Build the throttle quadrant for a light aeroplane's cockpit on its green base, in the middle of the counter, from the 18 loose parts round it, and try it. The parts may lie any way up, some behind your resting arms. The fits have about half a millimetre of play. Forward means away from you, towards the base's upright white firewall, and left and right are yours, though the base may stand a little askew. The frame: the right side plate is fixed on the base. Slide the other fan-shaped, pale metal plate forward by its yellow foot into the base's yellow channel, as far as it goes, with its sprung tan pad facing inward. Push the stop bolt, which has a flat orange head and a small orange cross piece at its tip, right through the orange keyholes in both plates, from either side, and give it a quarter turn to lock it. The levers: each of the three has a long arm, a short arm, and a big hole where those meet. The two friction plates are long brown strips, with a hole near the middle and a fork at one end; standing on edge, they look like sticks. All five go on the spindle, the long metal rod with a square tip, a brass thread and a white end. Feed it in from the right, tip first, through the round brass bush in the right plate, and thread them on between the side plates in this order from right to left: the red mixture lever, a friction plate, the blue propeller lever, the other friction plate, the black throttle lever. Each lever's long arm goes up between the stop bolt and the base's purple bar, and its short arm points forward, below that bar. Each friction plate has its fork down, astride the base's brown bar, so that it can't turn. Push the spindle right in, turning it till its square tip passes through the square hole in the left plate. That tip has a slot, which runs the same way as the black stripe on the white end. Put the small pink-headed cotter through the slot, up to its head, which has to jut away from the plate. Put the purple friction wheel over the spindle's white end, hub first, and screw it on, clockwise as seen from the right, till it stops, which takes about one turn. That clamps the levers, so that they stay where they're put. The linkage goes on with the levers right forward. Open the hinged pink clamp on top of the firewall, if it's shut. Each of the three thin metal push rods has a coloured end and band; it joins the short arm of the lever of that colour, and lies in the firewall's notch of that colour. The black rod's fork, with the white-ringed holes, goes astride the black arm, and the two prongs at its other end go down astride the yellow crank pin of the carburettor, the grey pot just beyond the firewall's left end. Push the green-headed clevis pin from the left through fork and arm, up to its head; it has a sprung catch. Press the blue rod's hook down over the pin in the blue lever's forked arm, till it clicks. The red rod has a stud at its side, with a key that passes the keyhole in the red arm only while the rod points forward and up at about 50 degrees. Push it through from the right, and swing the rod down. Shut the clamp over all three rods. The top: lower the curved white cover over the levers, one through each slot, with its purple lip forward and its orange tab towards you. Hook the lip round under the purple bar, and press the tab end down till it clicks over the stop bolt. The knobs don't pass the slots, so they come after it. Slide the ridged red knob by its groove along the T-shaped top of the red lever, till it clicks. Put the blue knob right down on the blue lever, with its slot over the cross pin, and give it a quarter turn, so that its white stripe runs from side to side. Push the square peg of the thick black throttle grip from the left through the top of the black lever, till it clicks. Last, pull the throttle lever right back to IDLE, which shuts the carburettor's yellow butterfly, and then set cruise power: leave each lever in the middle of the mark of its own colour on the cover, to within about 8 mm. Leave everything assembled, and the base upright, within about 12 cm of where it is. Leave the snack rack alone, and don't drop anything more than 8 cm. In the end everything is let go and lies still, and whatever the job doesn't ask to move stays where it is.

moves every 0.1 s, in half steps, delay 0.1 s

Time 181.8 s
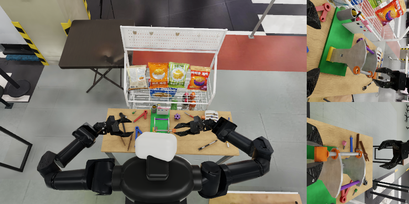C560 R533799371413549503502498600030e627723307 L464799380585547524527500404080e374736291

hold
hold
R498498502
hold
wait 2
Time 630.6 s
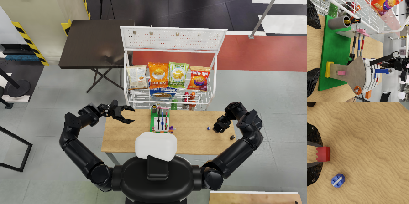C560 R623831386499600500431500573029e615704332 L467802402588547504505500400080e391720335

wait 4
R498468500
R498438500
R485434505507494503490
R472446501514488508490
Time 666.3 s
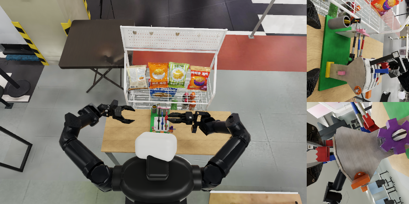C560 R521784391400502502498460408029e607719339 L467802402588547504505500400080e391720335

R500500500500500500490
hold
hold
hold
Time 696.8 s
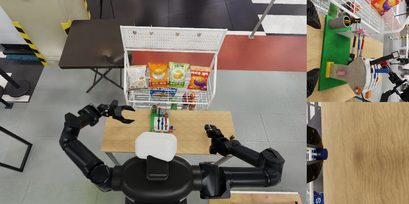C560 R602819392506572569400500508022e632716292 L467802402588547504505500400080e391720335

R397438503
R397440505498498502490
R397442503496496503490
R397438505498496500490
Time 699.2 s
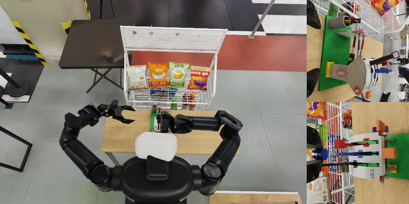C560 R514771391502580560400499505022e597726344 L467802402588547504505500400080e391720335

R498516498
R497514496e499476508
R498508498e499472508
hold
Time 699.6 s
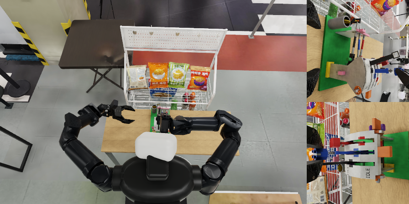C560 R514774391502580560400499505022e597725345 L467802402588547504505500400080e391720335

hold
hold
hold
R500506502498496498490
R501512504500494498490
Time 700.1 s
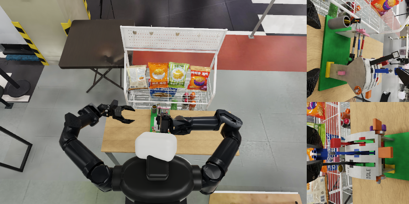C560 R514774391502580560400499504022e597723345 L467802402588547504505500400080e391720335

R505510505
R504506501e506484501
Re504482501
hold
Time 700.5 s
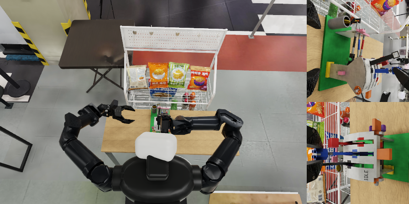C560 R514776391501580560400500502022e598722345 L467802402588547504505500400080e391720335

hold
R500500498
R499500496
hold
Re504490499
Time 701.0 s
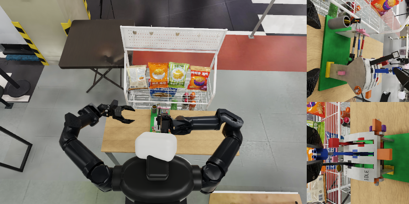C560 R514776391501580560400500502022e598721345 L467802402588547504505500400080e391720335

Re504490499
hold
hold
R500504498
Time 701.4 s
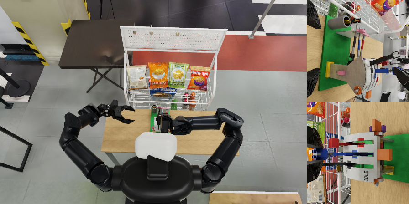C560 R514776391501580560400500502022e598720346 L467802402588547504505500400080e391720335

R500510498
R500514498
R501516496e502488502
R501514496e502484502
R502512498
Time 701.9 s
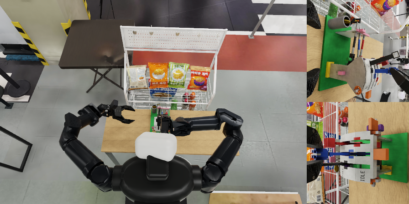C560 R514779390501580560400500502022e598719346 L467802402588547504505500400080e391720335

R500508500
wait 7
R500500500
hold
hold
hold
R498500498500484502490
R498500498499470504490
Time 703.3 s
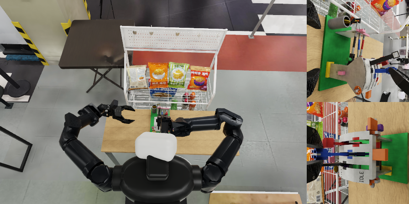C560 R514779391499580560400499500022e599718345 L467802402588547504505500400080e391720335

R502502498499466504490
R502502498499464504490
R501502496499464504490
R501502496499466504490
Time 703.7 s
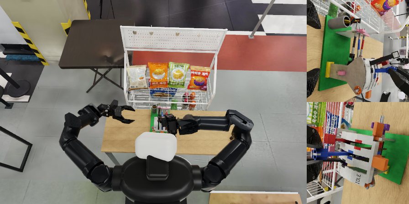C560 R513779391481580557404495474022e608714339 L467802402588547504505500400080e391720335

R502502498500466502490
R502502498500464502490
R502502498499464504490e520474478
R503502495499466504490e517476481
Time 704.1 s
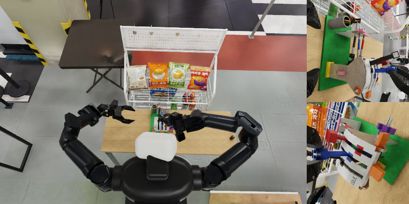C560 R512779391463578550414492449022e613710334 L467802402588547504505500400080e391720335

R503502495501466504490
R501502496501464504490
R502502498498466502490
R504502497498466502490
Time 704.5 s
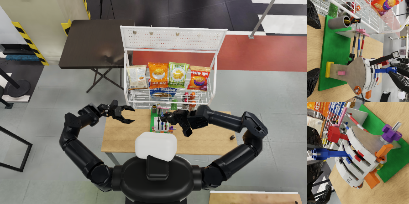C560 R512779390448576539431489429022e616707330 L467802402588547504505500400080e391720335

R503502495499466504490
R503502495499466504490
R502502498501466504490
R502502498501466504490
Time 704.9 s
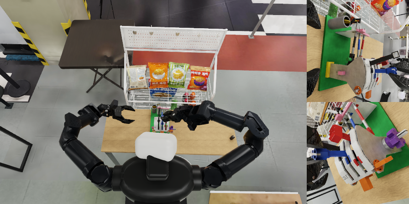C560 R511779390437574523453487413022e617706330 L467802402588547504505500400080e391720335

R502502498499466504490
R502502498499466504490
R502502500501466504490
R502502500501466504490
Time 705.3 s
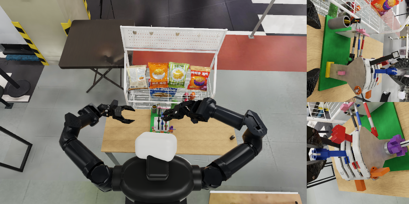C560 R511779389431572505478486403022e615706332 L467802402588547504505500400080e391720335

R502502500501466504490
R502502502501468504490
R502502502500482502490e486494515
R501502504e495490505
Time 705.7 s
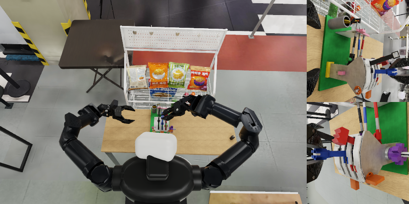C560 R511779388429570489502486401022e612707335 L467802402588547504505500400080e391720335

hold
hold
hold
R502502500500500500514
R502502500500500500506
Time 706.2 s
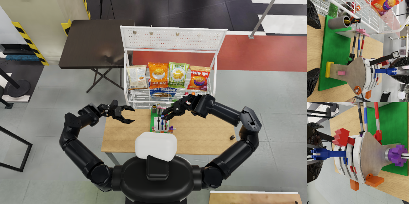C560 R511779388429570488503486401022e612706336 L467802402588547504505500400080e391720335

hold
R501496504
R499496504
R498496502
R503470504
R505444507
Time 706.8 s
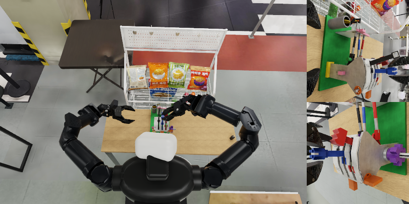C560 R512779388430570487503485401028e612706335 L467802402588547504505500400080e391720335

R516442509502506500500
R527458505502512500500
R546490498502522500500
R560510493504530499500
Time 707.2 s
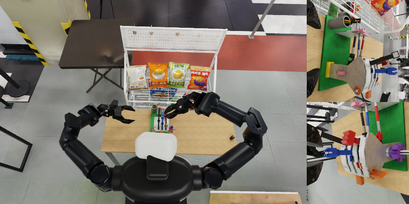C560 R517771389429570493496486401028e615703331 L467802402588547504505500400080e391720335

R541512488502520498500
R536514487500518498500
R551518491502526500500
R547518489502522498500
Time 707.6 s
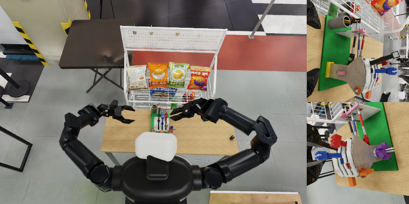C560 R527774388430571507478487403028e623704320 L467802402588547504505500400080e391720335

R542520484500520498500
R553522488502526500500
R547522489500522498500
R542520486500522498500
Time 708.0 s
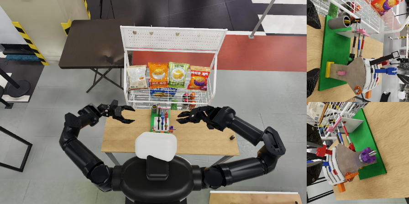C560 R538779386434572519461488409028e628706308 L467802402588547504505500400080e391720335

R555520490502528500500
R546520487500522500500
R543518490500522498504
R553522490502528498500
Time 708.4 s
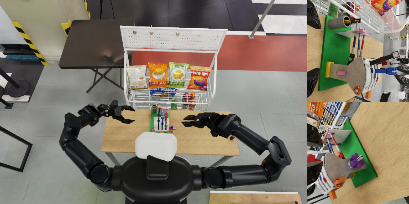C560 R548784384439573531445489417028e631708297 L467802402588547504505500400080e391720335

R545520488500522498500
R543520488500522500500
R555522492502528500500
R545520488500522500500
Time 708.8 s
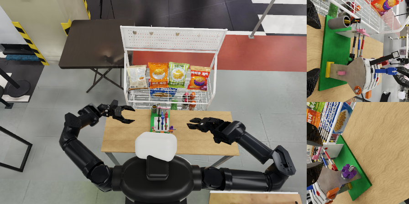C560 R560788383447573543430491429031e632709287 L467802402588547504505500400080e391720335

R543518490502522498500
R555522492502528498500
R543520488500522500500
R543518490502522500500e494516458
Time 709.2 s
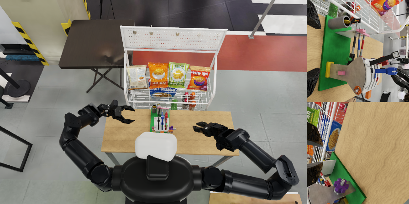C560 R570793381457574552418492443031e632710278 L467802402588547504505500400080e391720335

R557522491502528498500e493518452
R546518494502522498500
R544516494502522500500
R555520492502528500500
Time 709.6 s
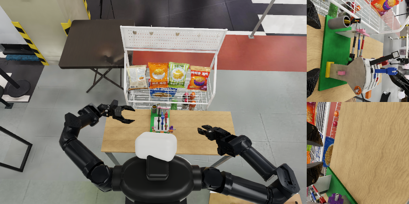C560 R581798379467574559410494458031e631713270 L467802402588547504505500400080e391720335

R547520489500522500500
R547520491502522498505
R562522493502530498505
R549522489500524500500
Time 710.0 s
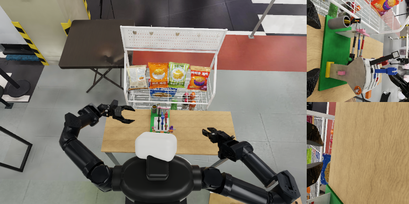C560 R591802377480574565403495475033e630714265 L467802402588547504505500400080e391720335

R549520491502524498500
R561524491502528498500
R547520491500522500500
R551520493500524498500
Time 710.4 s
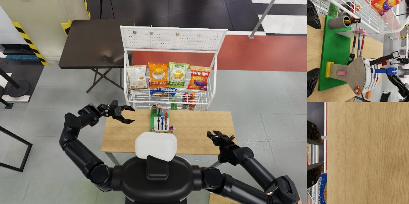C560 R602807374492574567400496493035e629715261 L467802402588547504505500400080e391720335

R562522493502530498500
R549520491502524498500
R549518491502522498500
R562522493502528498500
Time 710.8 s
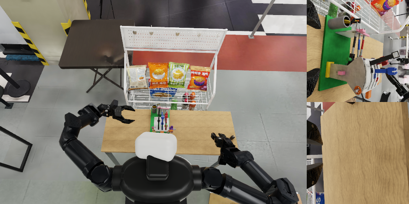C560 R613812372506573568401498510035e628716260 L467802402588547504505500400080e391720335

R551520493502524498500
R548518493502524500500
R560522493502528500500
R550518493502522498500
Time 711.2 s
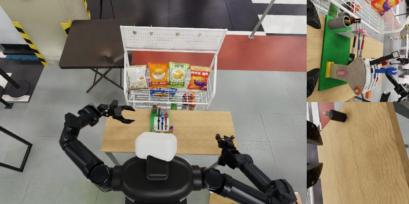C560 R624816370519573566404499529035e628718260 L467802402588547504505500400080e391720335

R548518493502522498505
R550520495502524498505
R550518495502522498500e497522505
R528508499502514500500e496516499
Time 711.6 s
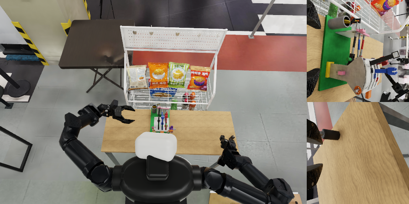C560 R634821368531572562410500544039e628721261 L467802402588547504505500400080e391720335

R524506498502512500500
R526506499502512498500
R526508497500512498500
R520506500500510500500
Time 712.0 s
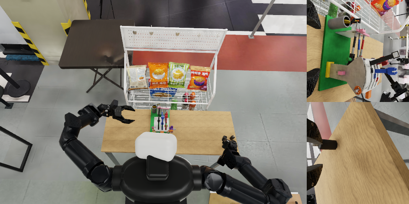C560 R639823367537571559415501552040e628723262 L467802402588547504505500400080e391720335

R516504501502508500500
R516502501502506500500
R516502501500506500500
R516502501502508500500
